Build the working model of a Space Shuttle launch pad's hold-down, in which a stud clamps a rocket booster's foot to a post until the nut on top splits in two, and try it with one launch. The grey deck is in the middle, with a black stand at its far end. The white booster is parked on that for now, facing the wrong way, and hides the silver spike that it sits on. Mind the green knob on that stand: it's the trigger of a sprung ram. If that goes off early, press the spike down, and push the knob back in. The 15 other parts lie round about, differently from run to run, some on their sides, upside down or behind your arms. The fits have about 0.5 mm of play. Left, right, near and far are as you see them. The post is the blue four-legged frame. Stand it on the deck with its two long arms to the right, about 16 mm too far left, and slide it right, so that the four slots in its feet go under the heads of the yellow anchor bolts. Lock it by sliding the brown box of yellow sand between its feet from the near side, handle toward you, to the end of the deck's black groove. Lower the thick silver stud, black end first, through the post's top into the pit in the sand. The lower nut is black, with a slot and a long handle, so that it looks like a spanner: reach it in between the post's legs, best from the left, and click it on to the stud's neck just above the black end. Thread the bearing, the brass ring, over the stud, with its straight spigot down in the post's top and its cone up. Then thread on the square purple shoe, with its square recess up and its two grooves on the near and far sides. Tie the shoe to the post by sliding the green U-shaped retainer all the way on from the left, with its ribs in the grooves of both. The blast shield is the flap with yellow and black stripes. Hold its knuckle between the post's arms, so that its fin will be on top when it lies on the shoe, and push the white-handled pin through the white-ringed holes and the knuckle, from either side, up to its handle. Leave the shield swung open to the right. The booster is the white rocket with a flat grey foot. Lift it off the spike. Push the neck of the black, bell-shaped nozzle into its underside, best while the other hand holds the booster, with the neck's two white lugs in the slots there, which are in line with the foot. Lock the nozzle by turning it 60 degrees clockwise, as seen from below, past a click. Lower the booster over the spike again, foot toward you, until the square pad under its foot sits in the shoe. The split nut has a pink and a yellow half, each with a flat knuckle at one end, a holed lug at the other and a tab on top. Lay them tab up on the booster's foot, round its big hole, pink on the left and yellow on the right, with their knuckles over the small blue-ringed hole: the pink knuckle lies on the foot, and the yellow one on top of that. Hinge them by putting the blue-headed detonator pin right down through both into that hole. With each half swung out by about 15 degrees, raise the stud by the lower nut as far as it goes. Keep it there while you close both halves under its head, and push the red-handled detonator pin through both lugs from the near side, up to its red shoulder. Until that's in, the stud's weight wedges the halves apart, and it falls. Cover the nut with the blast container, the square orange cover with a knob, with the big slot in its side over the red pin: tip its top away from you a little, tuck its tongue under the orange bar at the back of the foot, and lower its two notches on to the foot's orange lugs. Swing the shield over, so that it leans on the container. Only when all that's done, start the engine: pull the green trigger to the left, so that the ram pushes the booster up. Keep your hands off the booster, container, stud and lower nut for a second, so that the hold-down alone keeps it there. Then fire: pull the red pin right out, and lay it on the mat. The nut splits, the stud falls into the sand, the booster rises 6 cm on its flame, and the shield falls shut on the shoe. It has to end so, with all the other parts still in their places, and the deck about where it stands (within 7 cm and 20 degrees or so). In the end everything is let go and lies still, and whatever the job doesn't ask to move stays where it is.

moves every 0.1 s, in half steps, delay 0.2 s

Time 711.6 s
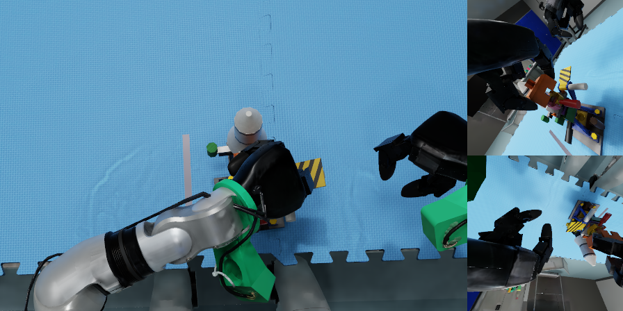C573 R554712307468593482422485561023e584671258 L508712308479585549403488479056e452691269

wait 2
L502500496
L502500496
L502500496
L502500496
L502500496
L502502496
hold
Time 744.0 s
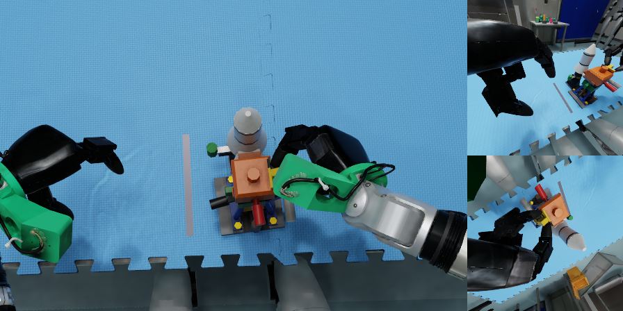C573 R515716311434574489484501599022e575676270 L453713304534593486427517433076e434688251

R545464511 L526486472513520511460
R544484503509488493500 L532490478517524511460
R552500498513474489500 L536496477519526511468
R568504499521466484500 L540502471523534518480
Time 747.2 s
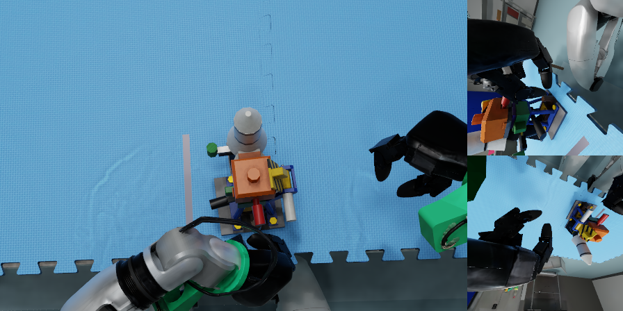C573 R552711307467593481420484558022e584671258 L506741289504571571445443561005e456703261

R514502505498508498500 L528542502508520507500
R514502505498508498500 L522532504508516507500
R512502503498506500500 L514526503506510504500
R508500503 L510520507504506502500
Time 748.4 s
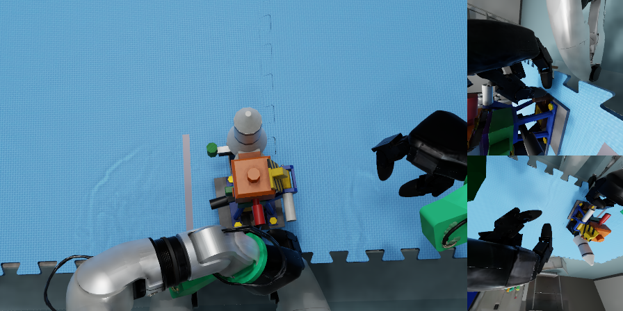C573 R553711307467593482421484560022e584671258 L511751295510564576459433562005e462695270

L506504494
L504502494
L506502494
L506502494
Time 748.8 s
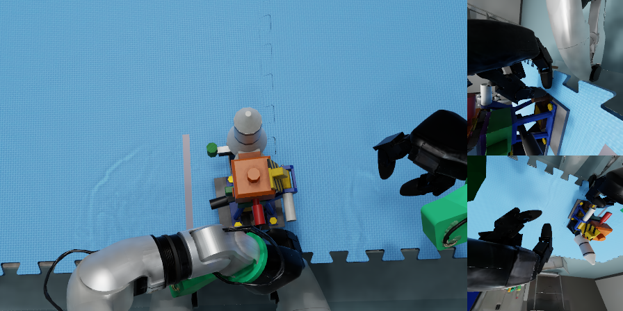C573 R553711308467593482422484561022e584671258 L511752295510564576458433562005e462694271

L506502494
L506502494
L506502494
L506502494
L506502494
L504502496
L504502496
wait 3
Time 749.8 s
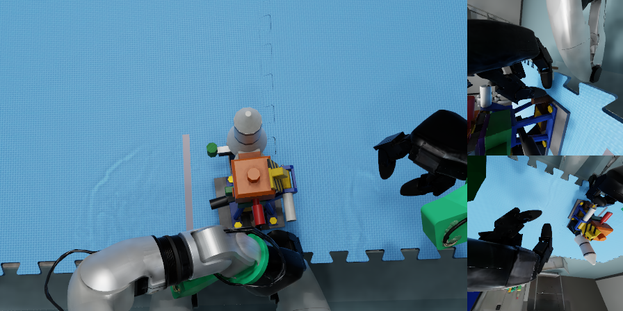C573 R553711308467593482422484561022e584671258 L511752294510565576459434562005e462694271

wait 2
L499502508
L499502512
L499502514
L501500512e509480513
L499498512e509474515
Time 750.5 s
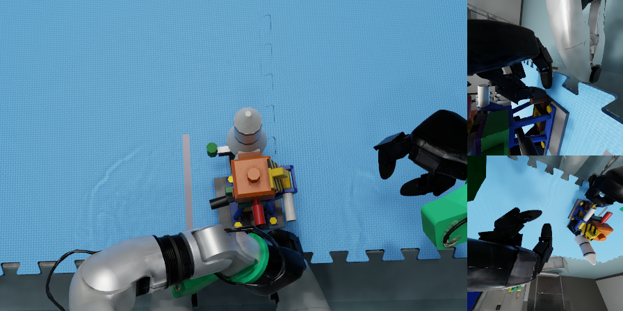C573 R554711308467593482422484561022e584671258 L511753295510565575459434563005e463694271

hold
hold
hold
L500498504
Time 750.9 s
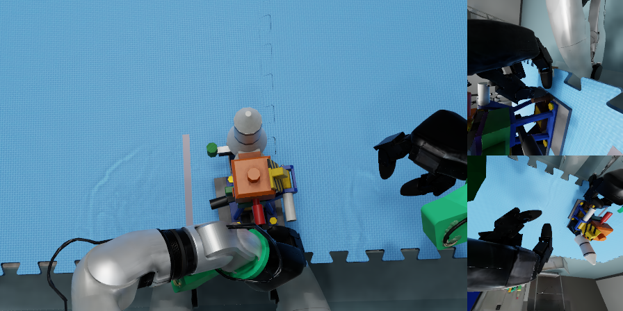C573 R554711308467593482422484561022e584671258 L512753296511565576459434563005e464691273

hold
hold
hold
L499494492
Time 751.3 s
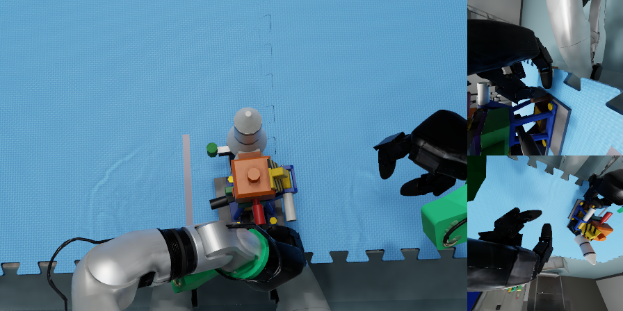C573 R554711308467593482422484561022e584671258 L512753296511565575459434563005e464691273

L495488486
L496486480
L500488478
L501488480e495482508
L499490482e497480508
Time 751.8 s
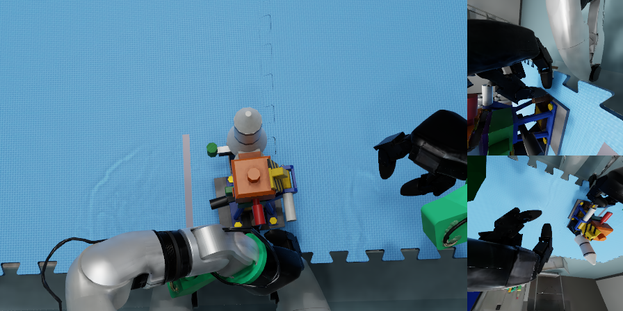C573 R554711308467593482422484561022e584671258 L510751294510564576459433562005e462690273

L498494478
L498498478
L499496486
L501498492
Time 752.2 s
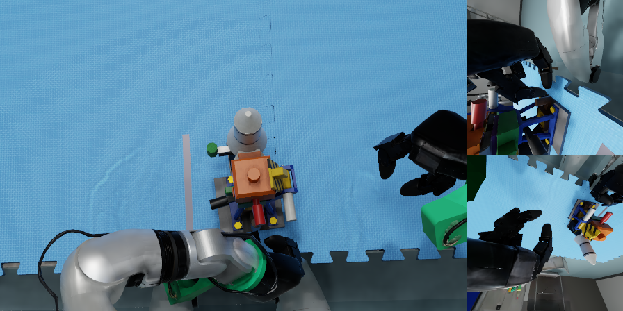C573 R554711308467593482422484561022e584671258 L510749292510564576459433562005e461688274

hold
hold
hold
hold
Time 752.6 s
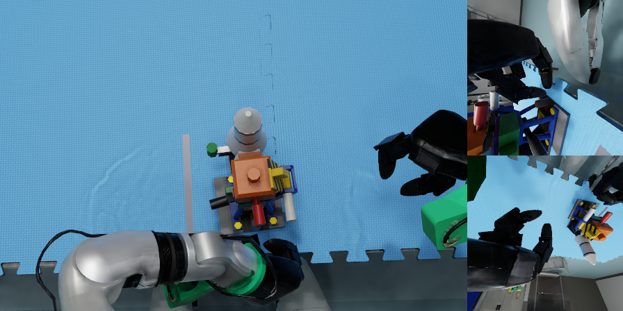C573 R554711308467593482422484561022e584671258 L510749291510564576459433562005e460688273

L472492496499490492538
L442484496497480488538
L432480495497478486528
L448474494496476478519
L440474500496470476513
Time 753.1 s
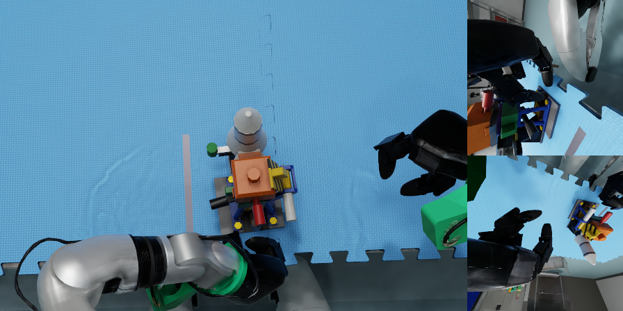C573 R554711308467593482422484561022e584671258 L502748291506565576452435559023e453686271

L440472504494466473510
L454470503494468469508
L453474509494466473507
L459474511494464473506
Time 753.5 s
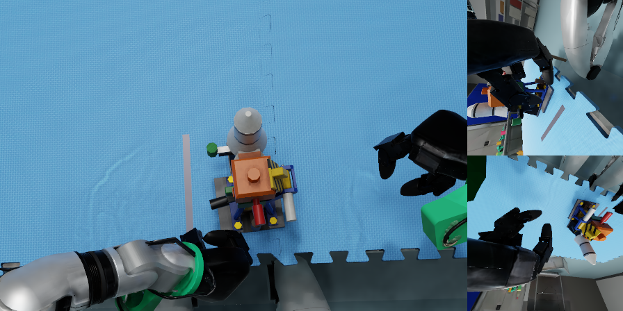C573 R554711308467593482422484561022e584671258 L490744291499567575434444549033e441683263

L463474515492464473505
L463476513492462475505
L467478516492462475505
L465480517492460477505
